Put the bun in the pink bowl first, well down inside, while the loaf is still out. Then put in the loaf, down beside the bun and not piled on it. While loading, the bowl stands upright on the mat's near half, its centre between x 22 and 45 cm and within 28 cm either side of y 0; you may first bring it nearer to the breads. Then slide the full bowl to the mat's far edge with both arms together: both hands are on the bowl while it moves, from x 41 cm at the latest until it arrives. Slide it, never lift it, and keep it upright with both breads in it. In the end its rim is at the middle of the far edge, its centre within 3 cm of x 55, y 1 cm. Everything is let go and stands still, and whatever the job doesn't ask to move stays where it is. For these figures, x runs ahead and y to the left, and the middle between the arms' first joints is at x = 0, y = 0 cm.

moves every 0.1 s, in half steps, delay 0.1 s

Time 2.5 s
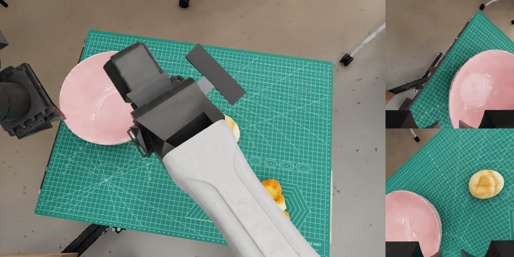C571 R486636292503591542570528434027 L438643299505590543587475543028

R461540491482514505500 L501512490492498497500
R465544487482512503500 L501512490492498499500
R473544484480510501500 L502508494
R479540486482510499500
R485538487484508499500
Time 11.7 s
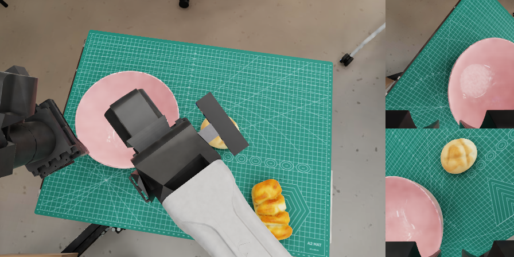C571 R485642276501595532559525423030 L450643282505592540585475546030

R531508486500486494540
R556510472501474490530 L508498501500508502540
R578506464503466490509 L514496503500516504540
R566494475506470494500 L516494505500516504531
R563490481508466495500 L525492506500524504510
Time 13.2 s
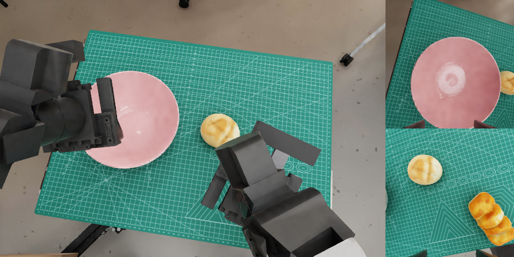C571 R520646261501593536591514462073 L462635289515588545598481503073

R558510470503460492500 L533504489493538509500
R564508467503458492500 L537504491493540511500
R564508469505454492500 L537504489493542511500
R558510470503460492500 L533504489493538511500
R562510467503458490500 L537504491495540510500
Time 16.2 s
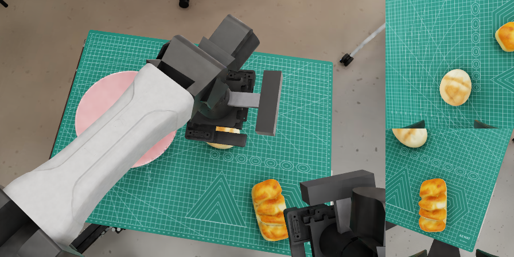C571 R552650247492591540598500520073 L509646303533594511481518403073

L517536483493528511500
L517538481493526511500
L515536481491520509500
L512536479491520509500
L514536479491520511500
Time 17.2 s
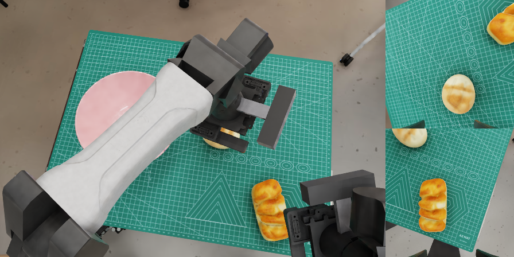C571 R552650247492591540598500520073 L513649305531595507461519410073

L502528478490504507500
L501528480490504507500
L501522484492502505500
L499510492
hold
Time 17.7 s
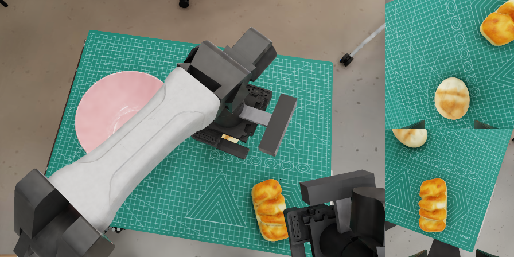C571 R552650247492591540598500520073 L513653302528596502459514410073

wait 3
L504512502500502498500
L510528503500504498500
L512554503500508500500
L516576505502510500500
L514582505502510500500
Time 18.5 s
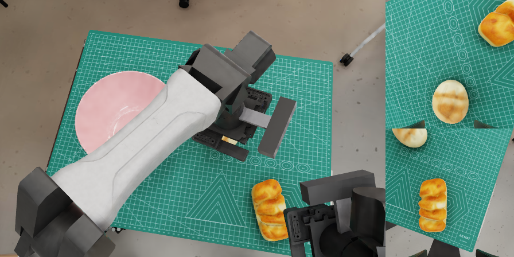C571 R552650247492591540598500520073 L514656301528596501457513411073

L515574507502506498500
L515554511504504496500
L517540513506502494500
L513528509506502496500
L508524503
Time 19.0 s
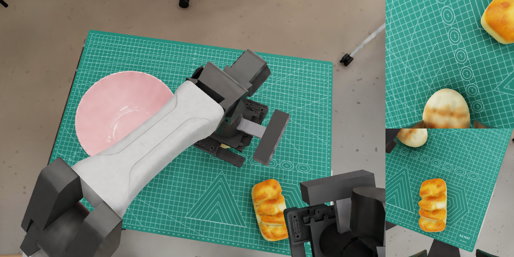C571 R552650247492591540598500520073 L514667302528596500455513412073

L504516502502502500484
L504514500500502500484
L502512498500502500494
L500512496
L500512496
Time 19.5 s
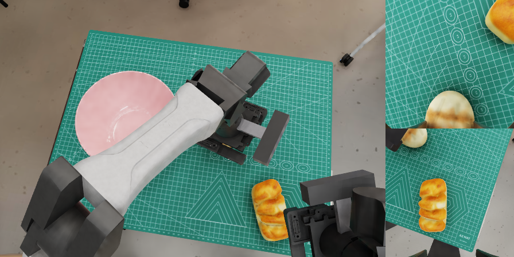C571 R552650247492591540598500520073 L515668302529596501455515412062

L500510496
L498490496498500500506
L496468496
L496442496498494494500
L492416497497488490500
L492392499497482484500
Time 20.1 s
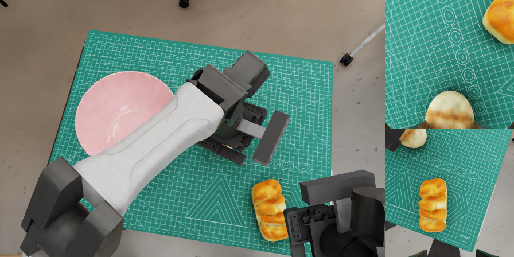C571 R552650247492591540598500520073 L515667302529596500455513412062

L492368503498476478500
L495348508502474474500
L493340515504470472500
L489344513504470472500
L486352507502470474500
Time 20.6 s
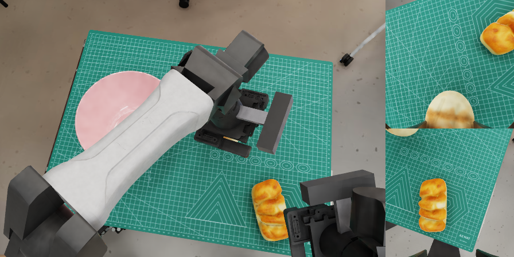C571 R552650247492591540598500520073 L515653301537593500465514407062

L478362502500472474500
L470364500498472474500
L452374500498472474500
L438378501500470474500
L424398498500470474500
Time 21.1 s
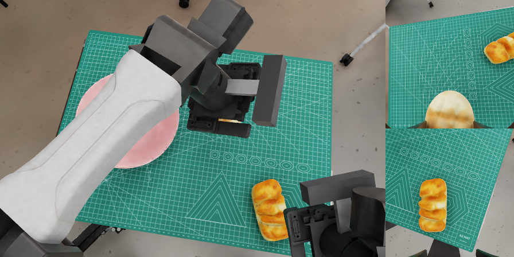C571 R552650247492591540598500520073 L511636302548588504481515403062

L417418496500472474500
L418442502500474474500
L422454508504474474500
L425466512506476471500
L427468511508476471500
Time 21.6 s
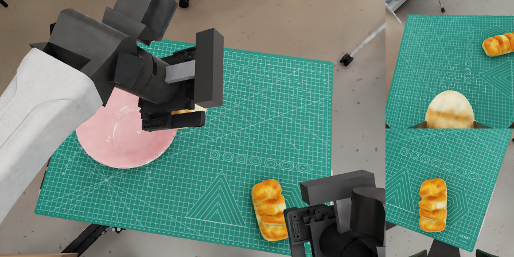C571 R552650247492591540598500520073 L493630300555583508499511401062

R485504515 L433476515510476471500
R472508526 L441482516512476471500
R474508528 L465476517512484477500
R469504540 L477478518512486479500
R470498548506506502500 L486476521514488479500
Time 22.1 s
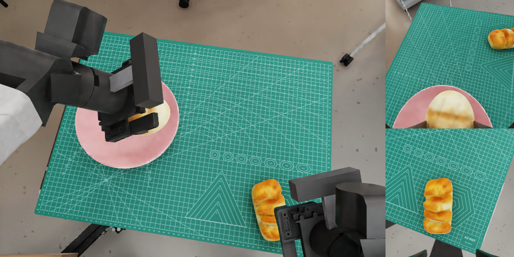C571 R549652247491593537598501521073 L479636299562577514514507401062

R466496555508504501500 L481480515513486481500
R466494555510504501500 L481478513511486483500
R476492548510504499500 L483470519513488485500
R479490544508504499500 L489468517513490487500
R483490539508504499500 L491468515513490489500
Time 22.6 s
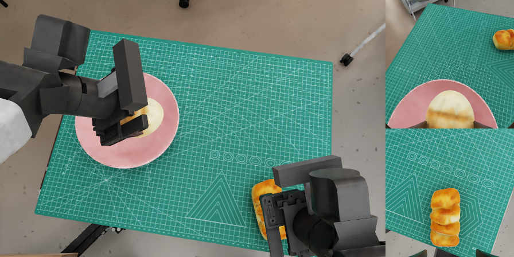C571 R544653252491593536598501521073 L476640300566573517519506402062

R483492537508504501500 L489470513511490489500
R483494535508502501500 L487472513511490489500
R481494536506502502500 L487472513511490489500
R481492536506502500500 L487472513509490489500
R484490531508502499500 L493466513509492491500
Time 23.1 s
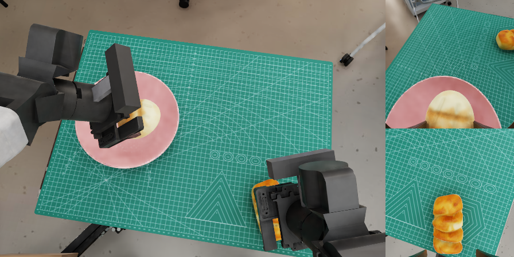C571 R542654255492593537598501520073 L474643300568571520522506403062

R490490527508502501500 L495460514512494493500
R494492523506502502500 L497460512512494493500
R494492521 L495462510510494493500
R492492521 L495462508510494495500
R493492519 L495462508510494495500
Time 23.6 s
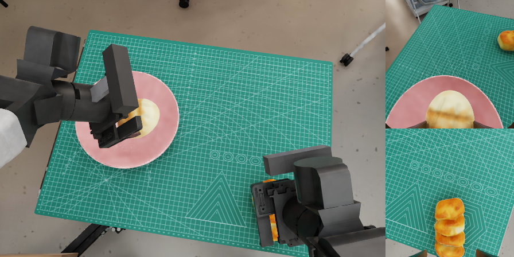C571 R541653256492592538598501519073 L474643300569570521523506403062

R495494514 L495466508508496495500
R496498506 L496478506506498498500
L498494504
hold
hold
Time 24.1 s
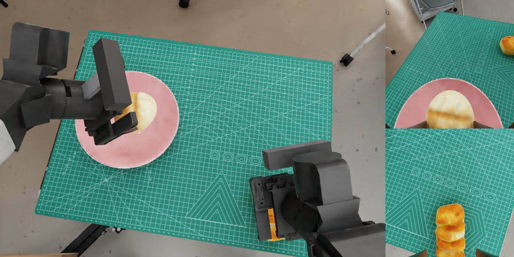C571 R540653258492591540598501519073 L473639301570567525525510404062

hold
R498514506 L506520506
R497528514 L511540507
R495546516 L517568511
R497558516500502500500 L519598509
R497558510 L521604506494500502500
R500560502 L525600508
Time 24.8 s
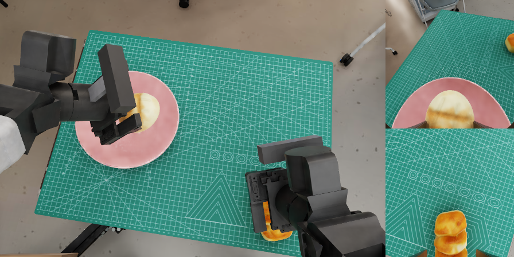C571 R540658262492592539598501518073 L475646303570566526526510404062

R500554498 L527588514
R502550496 L523574516
R502546496 L517568513
R502532496 L509548507
R502520494 L502534506
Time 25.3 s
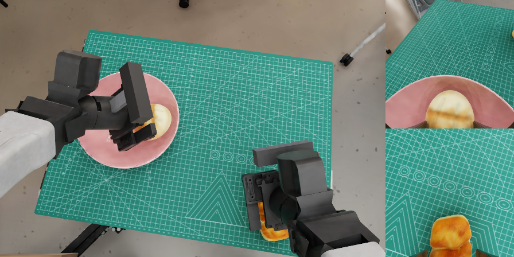C571 R540667262492592539598501518073 L479659304571566525525509404062

R501512492500500500472 L500524502500498504514
R501512490500500500472 L500524498498498504512
R503512486498500498484 L498528494496498506508
R505512484 L497528492494498506500
R503510486 L497528490494498506500
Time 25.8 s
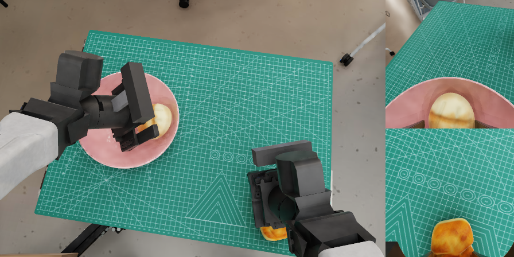C571 R539668263492591541598501518049 L480659306571565527526511404074

R503508484 L497522492494498504500
R503506486496500498507 L496512494
R503490484 L490486497
R503474482494500500500 L481468491
R493448486492502503500 L471444488496490498500
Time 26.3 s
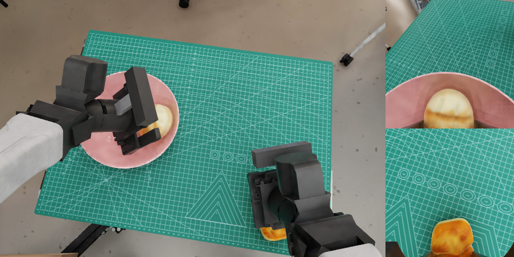C571 R539668263492590542598500518049 L479663304569567526526510404074

R483424493492502507500 L465418485492482497500
R469402510497502510500 L465406489490468495500
R456388525503500516500 L469408494486458495500
R448388530503500516500 L480418497484454495500
R444396526501502518500 L484426499482452495500
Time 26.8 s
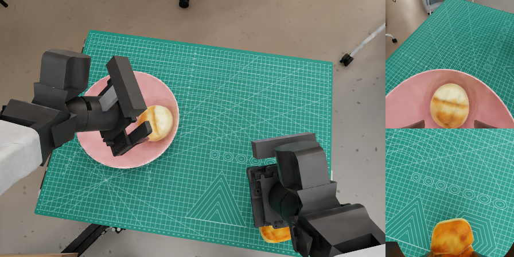C571 R536656263491592539599503517049 L475653302566569531540503408074

R453420518499502516500 L488436501486460495500
R451430516495502516500 L480438496486460495500
R449434518493502515500 L475438492486460495500
R451440520493500515500 L477442490490464495500
R444438526497500514500 L471446488490462495500
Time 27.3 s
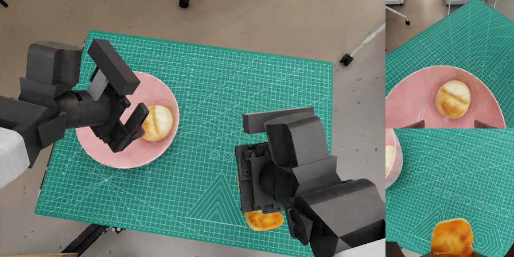C571 R528642268485591539598510516049 L472647301557572539562493422074

R440440527495502516500 L465450485490460495500
R442450524495502514500 L467458484490466495500
R434454531497502516500 L458466481488462495460
R430458533497502516500 L454476475486460495460
R436464531497502514500 L458482473486464497468
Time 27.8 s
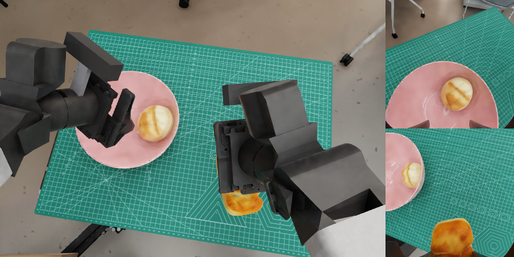C571 R517633273479590538598516515049 L467642300550574546577487437049

R429468537497500516500 L458484469484464495490
R425472538497502516500 L456486469484460495508
R432476535499502514500 L460486471486466495500
R427480538499502516500 L458488469486464495500
R423482540499502518500 L458486469484462495500
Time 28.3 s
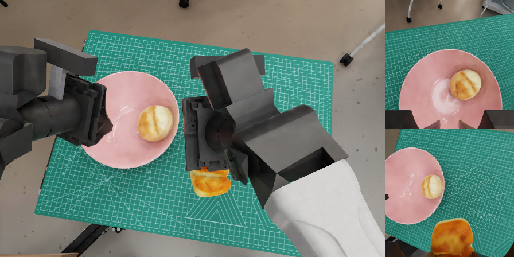C571 R505631280475590536597522515049 L460641296541577549588481457027

R431482541499502516500 L462488471486466497500
R425486542499502518500 L460488471486462497500
R421490542499502518500 L457488467484460495500
R429490537501500516500 L460488469486466495500
R425498540499500516500 L457488467486464495500
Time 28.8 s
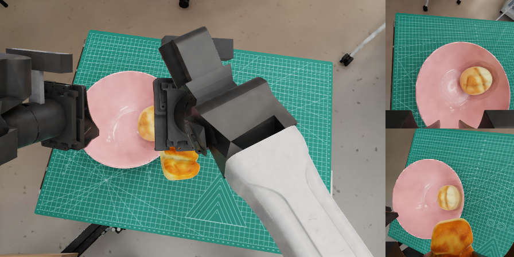C571 R493631287469588536595528513049 L454641293531581550595477479027

R421504542499500518500 L457490465484460495500
R431500541501502518500 L463490467486466495500
R429508541501502518500 L459490465484462495500
R429506541503500518500 L459490465484462495500
R433500543505500518500 L463490467486466497500
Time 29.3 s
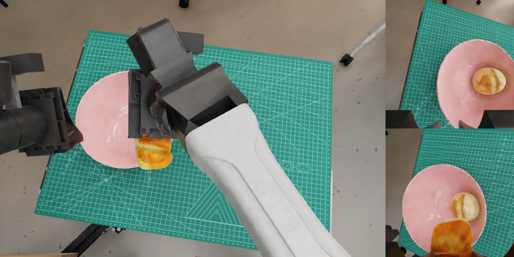C571 R481636292466588533594533511049 L447641289521585549597474502027

R439500539505500518500 L465492466486466497500
R444498534505500518500 L467492466486468495500
R449496536505500518500 L467492466488468495500
R454492531505500516500 L474490472490476497500
R458492529505498514500 L478490474492478497500
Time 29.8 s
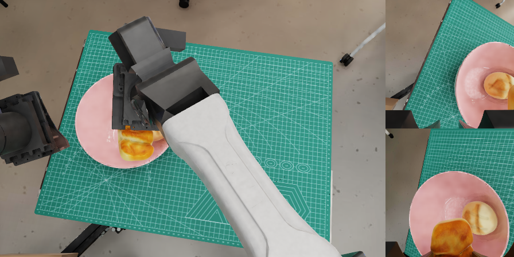C571 R474640296462586533592537510049 L441641286513588545594474524027

R462490525507498514500 L480490475492480497500
R464490523507498514500 L478490476492478497500
R465492521505498512500 L478490476492478497500
R469494520505498512500 L482490479496484496500
R473492520505498510500 L487492481496484496500
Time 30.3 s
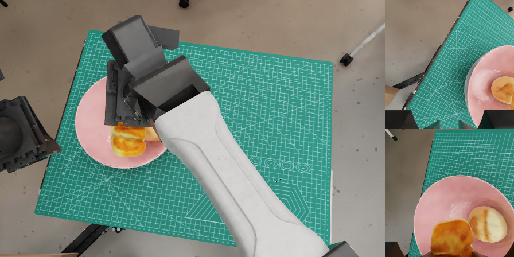C571 R470641298460585534591539510049 L438642284509591541590474536027

R479490516505498510500 L487498481494482496500
R479486516505498510500 L491496483496486498500
R479486516505498510500 L491494485496490498500
R479486516505498510500 L495492486498494498500
R483488513505498508500 L495490488
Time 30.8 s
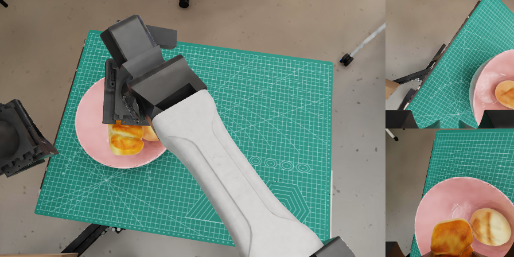C571 R469641299459585534591540510049 L437643282507592540587475543027

R489492509502498506500 L495490488
R494496504 L495490488
L497490490
L500492494
L500496496
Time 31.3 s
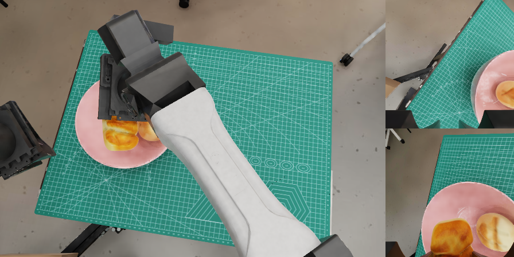C571 R467640301456583535589543511049 L436642281506592540586475545027

hold
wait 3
R498520500
R492540503
R486568505
R482594503
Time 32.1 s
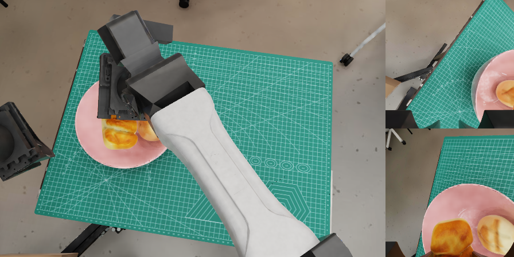C571 R466641302455582536589544512049 L436642281506592539586475545027

R482594501
R480590503
R481580509
R483564511
R487556511
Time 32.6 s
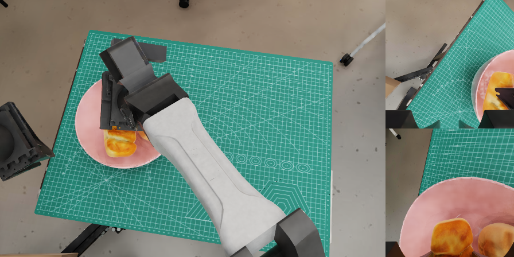C571 R463657302455583533589543511049 L436642281506592539586475545027

R494538504
R498524500
R504522498500502496525
R506520496500502496525
R508522493498502494515
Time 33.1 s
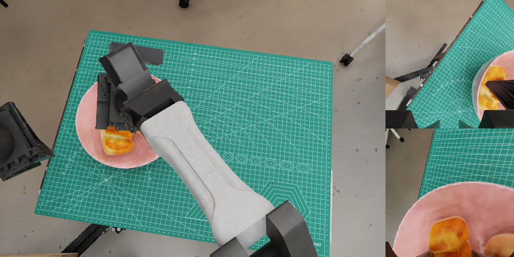C571 R460660304453581535588546513066 L436642281506592539586475545027

R519528489495504490500
R521526492495504490500
R519522493495504492500
R523502488495502492500
R529484484495502492500
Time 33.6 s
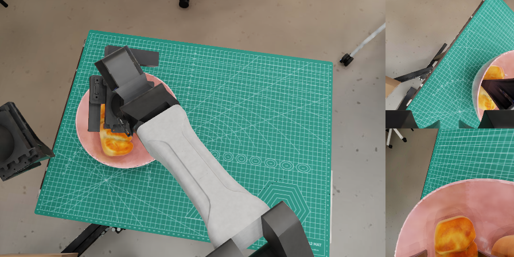C571 R458661303452580536588546514072 L436642281506592539586475545027

R535456479493510492500
R540428475491516493500
R533424484494516494500
R525400490496526498500
R516380497498534502500
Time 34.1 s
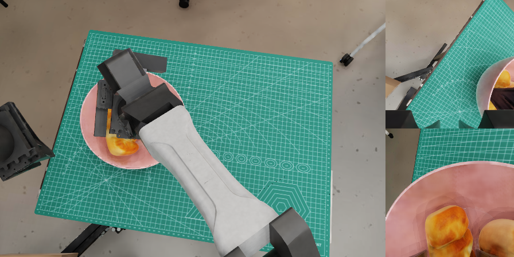C571 R464660299460586532591540505072 L436642281506592539586475545027

R510360501498544502500
R504344502500548504500
R506342494500550504500
R514356479498550504500
R527388454494550502500
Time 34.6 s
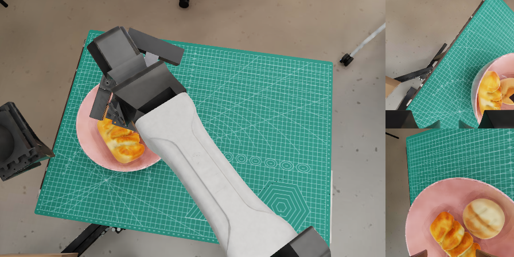C571 R468646300474590536591535477072 L436642281506592539586475545027

R535408437492548503500
R539428433492548505460
R539442437496550506460
R532466447498550506468 L515502507
R521480458501546508490 L527504512
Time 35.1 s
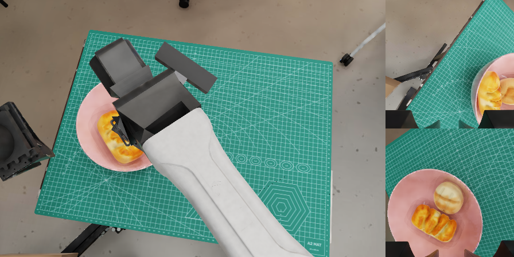C571 R479640287493594532581524447028 L436642281506592539586475545027

R502476478505536512508 L527504512
R491474493509528513500 L533508518
R482468503513524515500 L534510520
R478464506515520517500 L534512522
R477460508515516517500 L530508522
